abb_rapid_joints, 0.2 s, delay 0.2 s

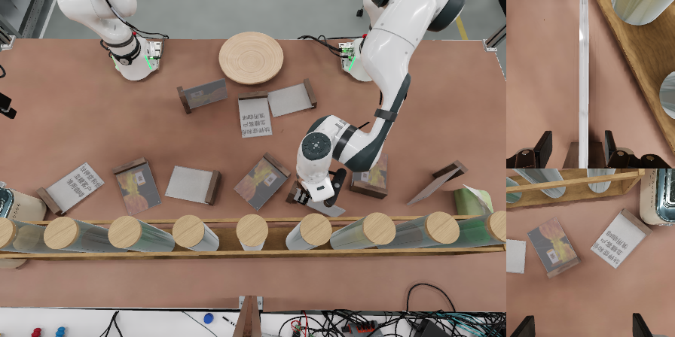R joints 5 -1 -11 -86 0 84 -1, 539 -576 500, -3 0 -100, -7 -100 1, 89. L joints -24 37 -8 -92 17 127 -104, 616 208 109, 7 12 -99, 90 -44 1, 54. Camera 874 19 1046, -35 0 -94, -1 100 0
T_ROB_R: MoveAbsJ [4.9,-0.5,-11.1,-85.9,0.1,84.4,-1.1], vmax, fine, tool0;
T_ROB_R: g_MoveTo 89.1;
T_ROB_L: MoveAbsJ [-23.9,36.8,-7.9,-91.6,16.8,127.1,-104.3], vmax, fine, tool0;
T_ROB_L: g_MoveTo 53.8;

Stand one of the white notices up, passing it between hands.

T_ROB_L: MoveAbsJ [-23.7,37.9,-8.1,-89.5,16.4,125.4,-103.8], vmax, fine, tool0;
T_ROB_L: g_MoveTo 0.3;
